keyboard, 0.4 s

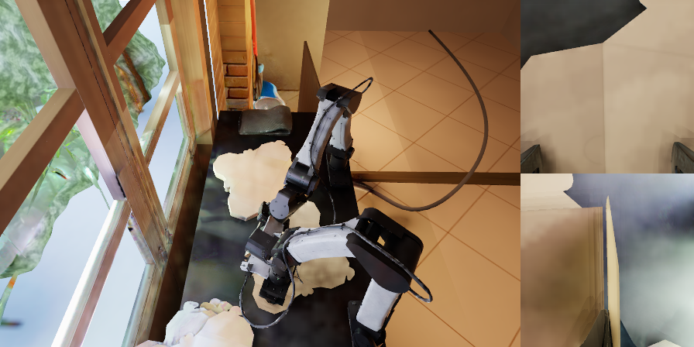R -9 882 586, -61 78 -15, -79 -56 26, 1. L 41 921 427, -10 99 5, 37 -1 93, 76. Camera 936, 0 72 69, 100 0 0

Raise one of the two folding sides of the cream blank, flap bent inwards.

R> f1 x1 L> a1 f1 x1
